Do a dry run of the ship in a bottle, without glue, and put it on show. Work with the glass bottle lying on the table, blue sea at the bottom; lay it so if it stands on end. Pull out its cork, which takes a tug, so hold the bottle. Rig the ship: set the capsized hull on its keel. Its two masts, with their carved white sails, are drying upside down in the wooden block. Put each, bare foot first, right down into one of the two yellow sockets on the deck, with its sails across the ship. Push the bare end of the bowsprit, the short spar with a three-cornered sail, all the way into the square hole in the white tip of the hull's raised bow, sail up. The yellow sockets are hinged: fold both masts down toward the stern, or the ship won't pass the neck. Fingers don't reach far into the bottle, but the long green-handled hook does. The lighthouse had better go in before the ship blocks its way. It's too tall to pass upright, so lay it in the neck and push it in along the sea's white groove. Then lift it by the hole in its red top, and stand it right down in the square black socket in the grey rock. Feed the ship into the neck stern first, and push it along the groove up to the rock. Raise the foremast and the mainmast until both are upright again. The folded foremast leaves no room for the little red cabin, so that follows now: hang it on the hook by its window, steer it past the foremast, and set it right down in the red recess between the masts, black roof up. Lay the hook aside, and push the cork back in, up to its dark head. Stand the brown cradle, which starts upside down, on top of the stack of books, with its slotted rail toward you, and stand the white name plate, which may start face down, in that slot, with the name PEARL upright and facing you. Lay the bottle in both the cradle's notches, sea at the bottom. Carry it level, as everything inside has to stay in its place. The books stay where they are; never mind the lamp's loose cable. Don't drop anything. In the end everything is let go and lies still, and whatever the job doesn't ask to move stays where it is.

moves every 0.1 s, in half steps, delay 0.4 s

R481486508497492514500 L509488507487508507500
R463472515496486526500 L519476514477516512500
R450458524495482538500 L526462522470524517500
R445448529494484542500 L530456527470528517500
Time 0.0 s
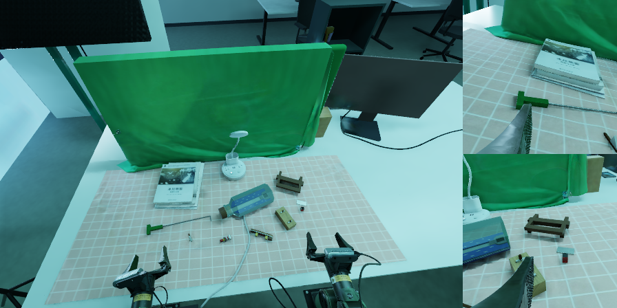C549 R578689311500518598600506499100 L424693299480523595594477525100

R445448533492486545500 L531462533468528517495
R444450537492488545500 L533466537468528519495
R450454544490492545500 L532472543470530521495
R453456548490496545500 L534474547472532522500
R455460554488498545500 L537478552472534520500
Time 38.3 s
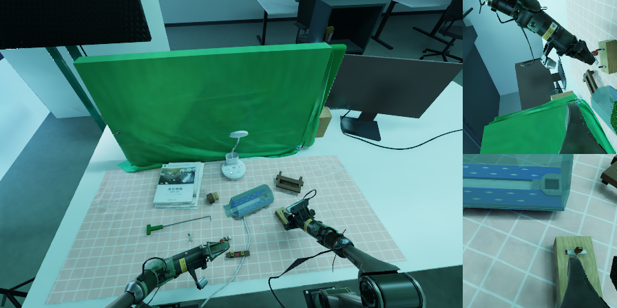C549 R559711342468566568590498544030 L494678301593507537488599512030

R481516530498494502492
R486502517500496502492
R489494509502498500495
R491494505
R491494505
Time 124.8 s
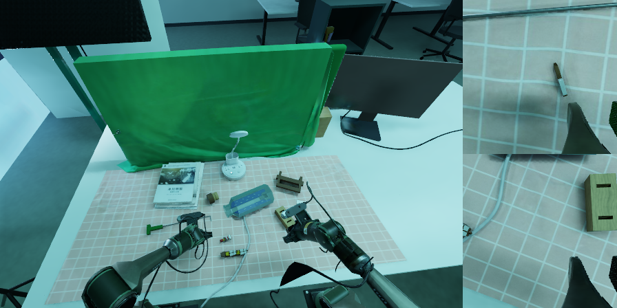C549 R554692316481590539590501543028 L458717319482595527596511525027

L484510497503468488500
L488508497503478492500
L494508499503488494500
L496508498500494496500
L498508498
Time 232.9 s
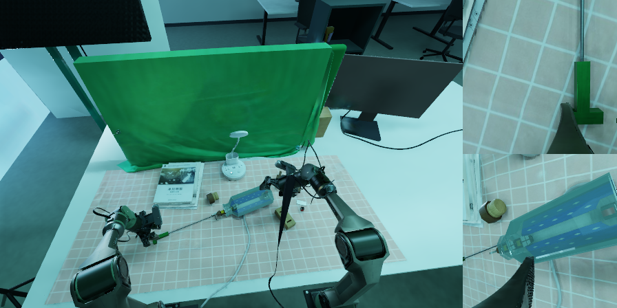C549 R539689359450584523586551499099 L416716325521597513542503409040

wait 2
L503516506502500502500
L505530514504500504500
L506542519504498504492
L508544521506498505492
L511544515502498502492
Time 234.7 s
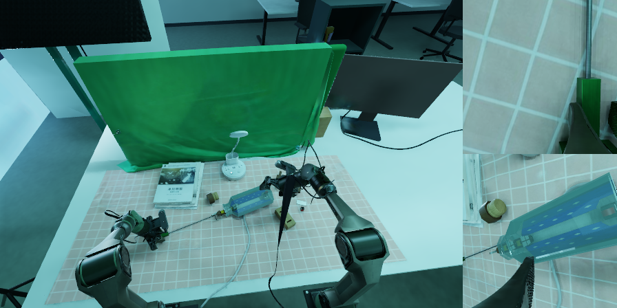C549 R539689359450584523586551499099 L419728324523597510543499410026

hold
L500500500500500500475
L500500500500500500475
L500500500500500500488
L500500500500500500488
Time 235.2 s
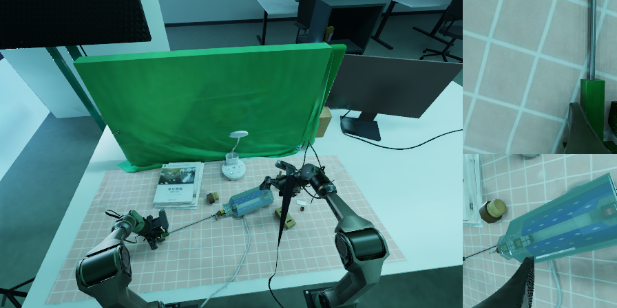C549 R539689359450584523586551499099 L419728325522597511543501410026

L500500500500500500488
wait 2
L497486494496500504490
L495470488491498505490
L491462487493500507490
L489456491495502510490
L490456499497502508490
L494456503499502506490
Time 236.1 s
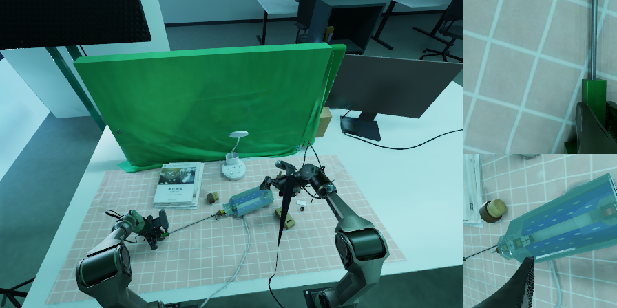C549 R539689359450584523586551499099 L419728325522597510543500410013

L495456508
L497458510504500504490
L495466510
L495476506
L496482504
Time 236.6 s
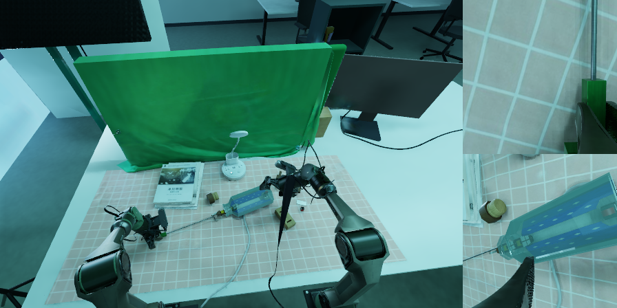C549 R539689359450584523586551499099 L418722323518598506542498409013

L496484504
L496484504
L496484504
L496486504
L496492502
L498496500
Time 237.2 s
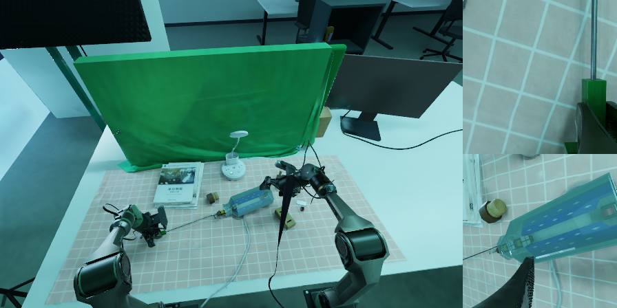C549 R539689359450584523586551499099 L418719324517598507542499409013

hold
hold
hold
hold
L504500502502500498490
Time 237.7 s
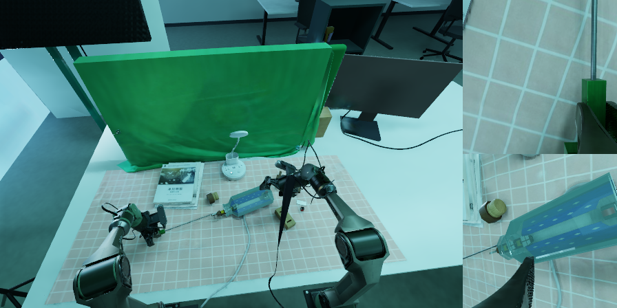C549 R539689359450584523586551499099 L418717324516598508542500409013

L510502505
L513502507
L517502508502500496490
L517502510
L517502512
L519504512
L519504512
L523502516
L526504518
L530504519
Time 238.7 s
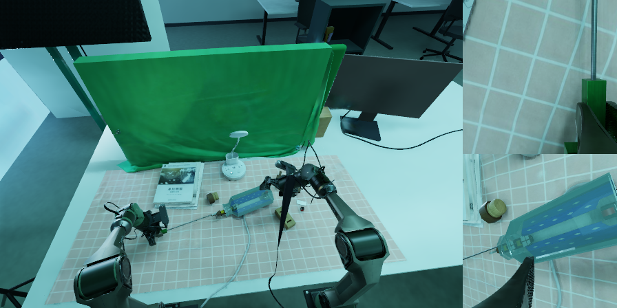C549 R539689359450584523586551499099 L420717325517598508541500409013

L530504519
L528506519
L524506518
L524508518
L524508518
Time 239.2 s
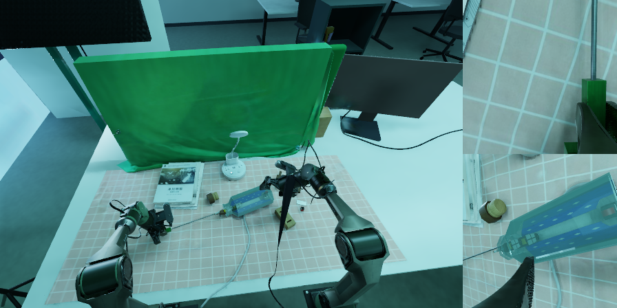C549 R539689359450584523586551499099 L425717326517598507541500409013

L524508518
L524508518
L522508518
L522508518
L522508518
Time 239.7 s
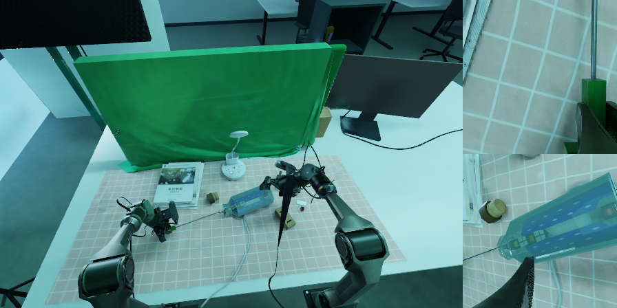C549 R539689359450584523586551499099 L430716328518598508541500409013

L522508518
L524508518
L524508518
L526508520
L528508521
